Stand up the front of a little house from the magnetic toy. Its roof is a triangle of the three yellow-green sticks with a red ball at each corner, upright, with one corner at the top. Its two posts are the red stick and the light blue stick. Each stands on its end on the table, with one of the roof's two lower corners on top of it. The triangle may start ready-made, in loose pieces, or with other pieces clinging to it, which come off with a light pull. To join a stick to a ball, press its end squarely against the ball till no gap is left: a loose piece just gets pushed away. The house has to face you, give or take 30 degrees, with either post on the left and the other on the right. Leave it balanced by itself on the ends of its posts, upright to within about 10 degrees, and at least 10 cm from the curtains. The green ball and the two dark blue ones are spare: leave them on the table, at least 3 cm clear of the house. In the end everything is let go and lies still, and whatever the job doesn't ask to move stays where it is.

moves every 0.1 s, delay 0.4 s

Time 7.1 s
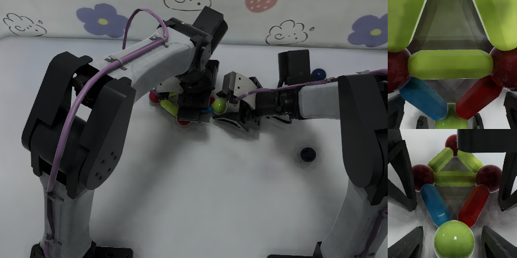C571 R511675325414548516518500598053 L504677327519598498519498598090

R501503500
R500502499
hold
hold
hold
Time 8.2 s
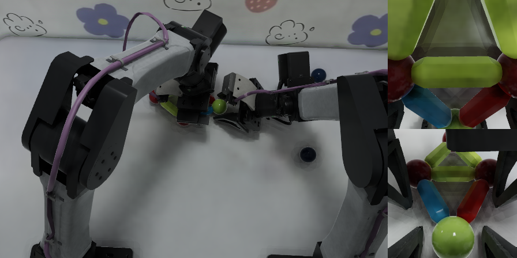C571 R512676325415550518520500598044 L504678327518598498519499598090

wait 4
R505500499
R510500498
R514500497
R517499496
R519499496
R520499496
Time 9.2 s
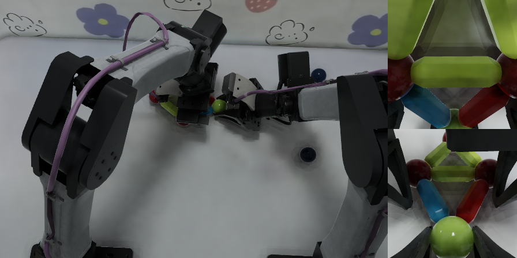C571 R512676325415550518520499598035 L504678327518598498519499598090

R521499496 L498500501
R523499497 L495501502
R524499498 L492502502
R525499499499502498490 L491503502500498503500
R523499499 L494502500
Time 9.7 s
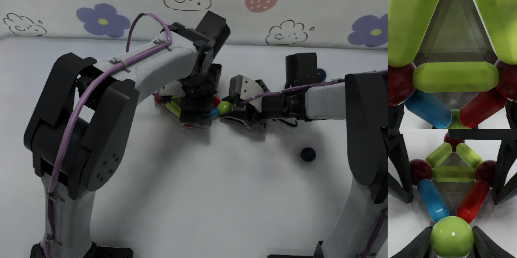C571 R515676324414549517519498598035 L506678326520598497520499598090

R522499497 L500502497
R523499496 L504501495
R524499496 L504501495
R522499496 L504501495
R515499496 L504501496
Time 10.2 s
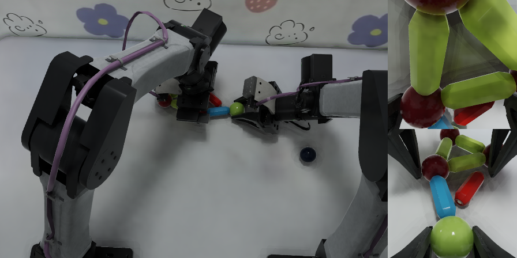C571 R522676323415549518520499598035 L503678328518598499518498598090

R512499496 L504500498
R511499496 L503500499
R512498497 L502500499
R513499497
R513499497
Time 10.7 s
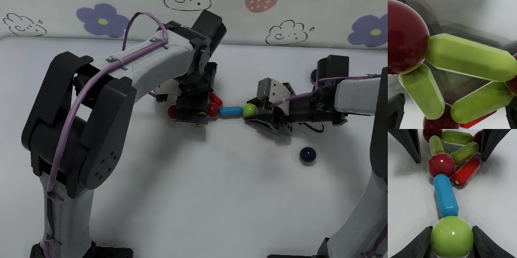C571 R529676322415550519520498598035 L503678327517598498518499598090

R512499498
R510499498
R507499499
R506499499
R505499499
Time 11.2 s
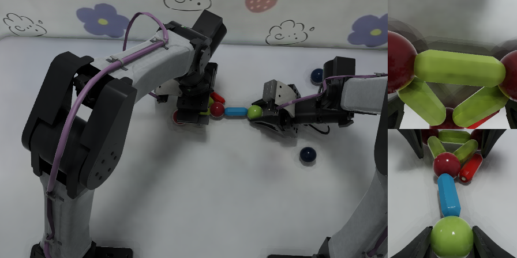C571 R532676321415550518520498598035 L504678327518598498518499598090

R505499499
R505499499
R504499500
R503499501
hold
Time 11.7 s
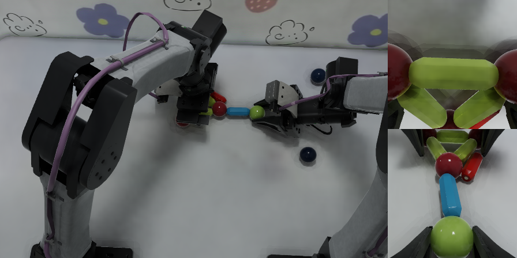C571 R533676320415550518519498598035 L504678327518598497518499598090

hold
hold
hold
hold
R503499500 L497500501
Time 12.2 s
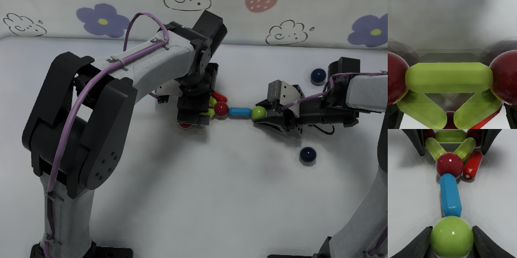C571 R534676320415550517520500598035 L504678326518598497518499598090

R505499500 L494500501
R508499499 L492500501
R509500498 L488500501
R510500498 L484500501
R509500497 L482498503
R505500495 L485495505
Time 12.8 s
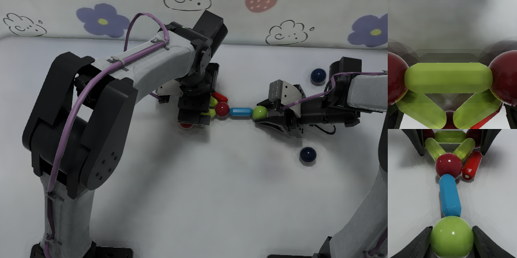C571 R535676320415550517519499598035 L505678326520598497518499598090

R504500494 L487493505
R505500494 L483493504
R506500494 L479494504
R506500494499499501490 L472494506
R507500493 L468494507
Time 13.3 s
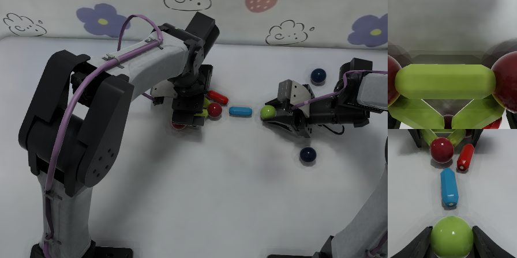C571 R540676320416551519521498598035 L501680326519598496518501598090

R506500493 L467494507
R505499494 L469494506
R503499494 L473494505502501502500
R500499494 L481494503502501502500
R499500494 L483494502502501502500
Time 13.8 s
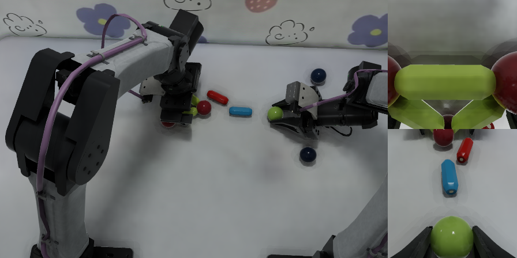C571 R544676320416551520521498598035 L494680328520598496517501599090

R499500495 L484493502502501502500
R500500496 L483493503
R500499496 L483493503
R500499496 L483493503
R500500495 L483493503502501502500
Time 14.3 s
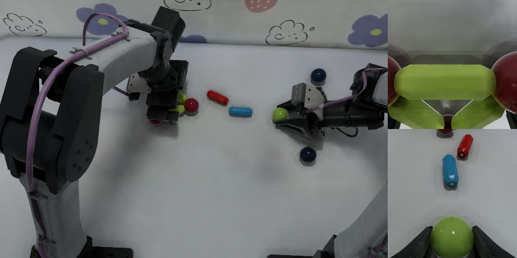C571 R546676319416551519521497598035 L487680329520598496517500598090

R499500495 L485493502502501502500
R498500495 L487493502502501502500
R497499496 L490493501502501502500
R496499496 L492493501502501502500
R496499497 L492493501502501502500
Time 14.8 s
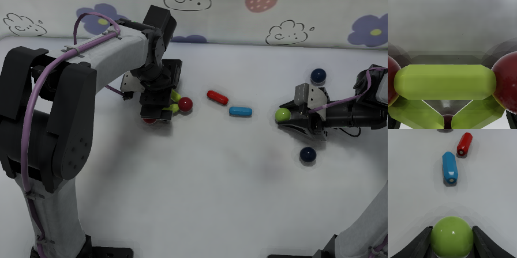C571 R548676319416551519521497598035 L484680330520598496517500599090

R496500497 L492493501502501502500
R496500497 L493493502
R497500497 L497494502
R498499498 L500494502
R498499499 L502495502
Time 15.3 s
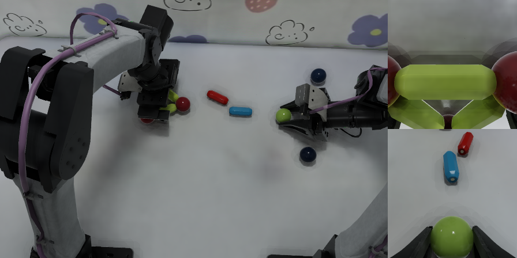C571 R548676318416551519521498598035 L482680330519598496517500598090

L503497502
L503498502
L503499501
L503499501
L503499501
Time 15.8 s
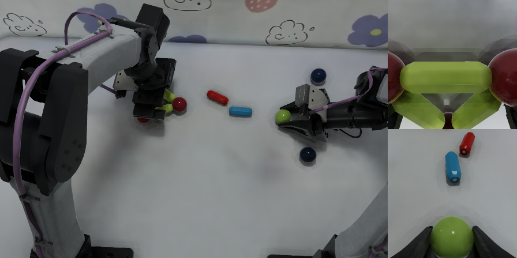C571 R548676318416551518521499598035 L481679330517598497518499598090

L502499502
L502499502
L502499502
L502499502
L502499502
L502499502
L502499502
L502499502
L502499502
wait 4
R500500500500501500516
R500500500500501500516
R501500501500501500515
R502499502
R502499502
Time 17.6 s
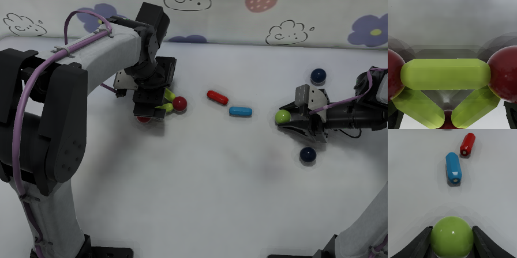C571 R547676318415550518521499598035 L481678331518598498518499598090

R502499502
R511488500 L500499500
R521477498 L501497499
R519477498 L501497499
R514476497496504499490 L500495499
R504478494491508500490 L500492499
R497479495486513501494 L501490498
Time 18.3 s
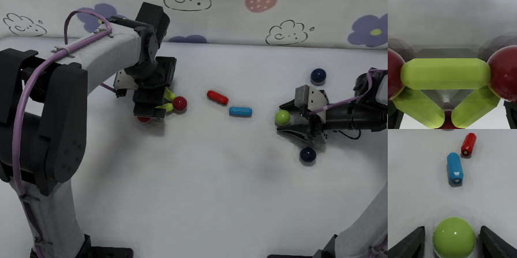C571 R548675317415550518521501598049 L481678331518598498518499598090

R494482496482518502500 L501488497
R493484500481521502500 L501487496
R491486504481522502500 L501487496
R490487507481523502500 L501488495
R490489509482524501500 L501489494
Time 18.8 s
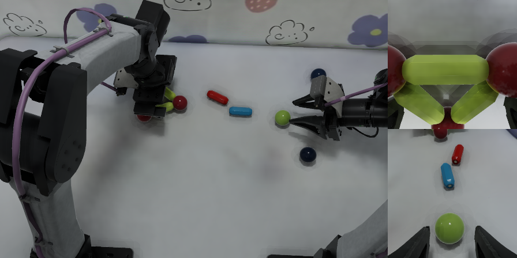C571 R552667317417550524531506595040 L481677332518598499518498598090

R492493509481524501500 L501489493
R496496510481525500500 L502488494
R499499512481525500500 L503488494498501501460
R501500511482526499500 L504489495498501501460
R501501511483526498500 L506491494498502500469
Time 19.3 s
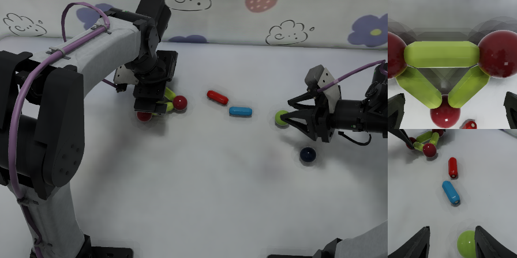C571 R545660316422553533554531578040 L482673332519598499518497598090

R502500511483526498500 L506492494498503500489
R502500512483526498500 L508494494498503500494
R503500512484527498500 L509494495498504500500
R503501510484527498500 L510496494497504500500
R503501510484527498500 L510498494497504500500
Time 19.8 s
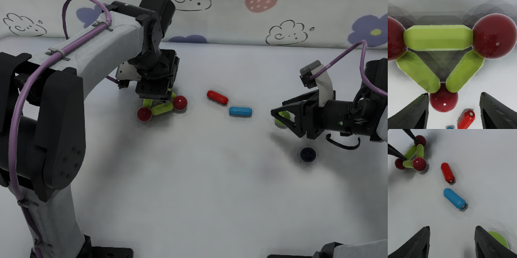C571 R542659316429559538569549554040 L484670332519598499519497598043

R503500512484527498500 L510501493496505500500
R502501512485527497500 L509504493496505500500
R503500512485527497500 L509506493495505500500
R503498512486527497500 L509509493495506501500
R504496513486528497500 L510510493494506501500
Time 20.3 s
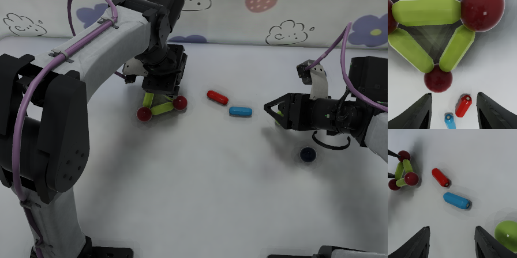C571 R539659317438567541578560519040 L489666333521598500523495597040

R504494515487528497500 L510511492494506501500
R504492516487528497500 L510510492494506501500
R504493515487528497500 L509510492494506501500
R504494514486527497500 L509510493495506501500
R504497512486527497500 L509510492495506501500
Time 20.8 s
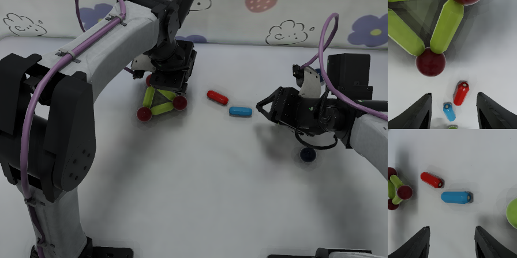C571 R536661317448577538577561482040 L494664333523597499528494596040

R504500511485527497500 L509510492495505501500
R504502509484527497500 L509510493494505501500
R504502509484527497500 L509510493494506501500
R504502509484527497500 L509510493494506502500
R503502508484526497500 L509511492494506502500
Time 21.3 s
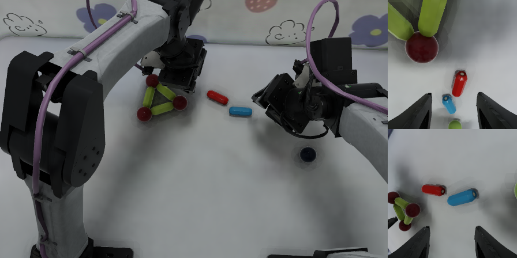C571 R533658319457583535566555449040 L499663333525597498533494594040

R502502508484526496500 L509511492495506502500
R500503508484526496500 L508511492494506501500
R497505508484526496500 L508511492494505501500
R498507507484526497500 L508511493495505501500
R499508506484525496500 L508511492495505502500
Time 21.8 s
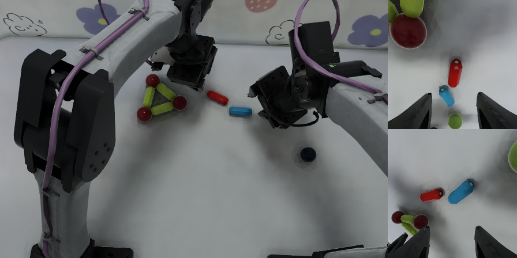C571 R530659320463590525546541421040 L504662334526597496538494592040

R503506505489519496500 L505512492495505502500
R503505505490518496500 L503512493495504502500
R503506505489517496500 L502513493494504502500
R502506506490515496500 L501513493495503502500
R500507506490516496500 L503513493495504502500
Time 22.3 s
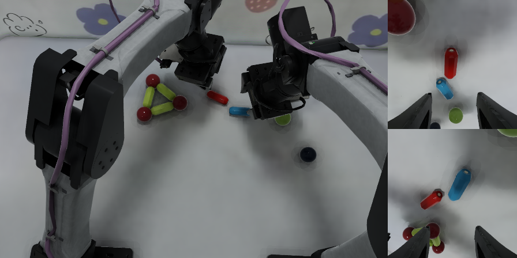C571 R526661322467593513519521404040 L509661334527596494542494590040

R500507504489517496500 L503513492495504502500
R500506504490515496500 L503512493495503502500
R502505504493510496500 L501513493495503502500
R504504503497506496500 L498513493495502503500
R504503503499503496500 L498514493495502503500
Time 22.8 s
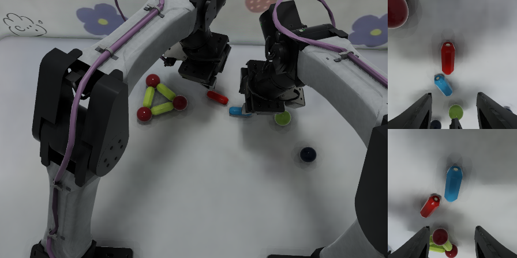C571 R525662322468595506502508400040 L510660334527596493544494590040

R504502504500501496500 L498514494495502503500
R504502504500500496500 L498514494495502503500
R504502504501500496500 L498513494496502502500
R504503504501500497500 L498507495
R504503503 L499502497
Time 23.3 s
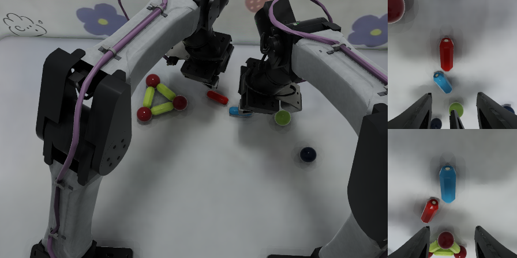C571 R524663322469595502492500400040 L511660334528596492545494589040

R504502503 L499501498
R503501503 L499501498
R502499502 L499501498
R501499502 L499501498
L499501499
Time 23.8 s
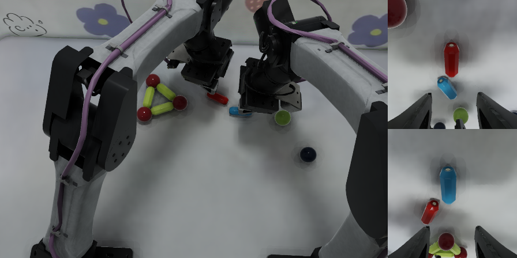C571 R525664322470595502492499400040 L511663333526596488547498588040

hold
hold
hold
R502510502 L501510500
R503521502 L502521499
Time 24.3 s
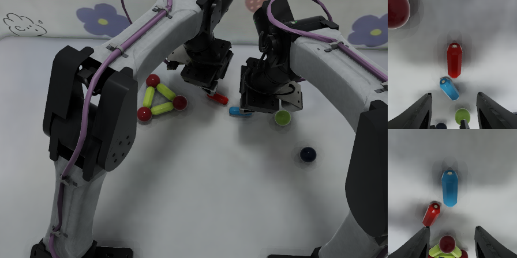C571 R525664323471596502491500400040 L511664332525596488547499588040

R503521501 L503519500
R504526497498500500500 L505519504
R504524498 L507519507503501499500
R504521498 L505520505
R504521497 L504522503
R503519496 L503519503
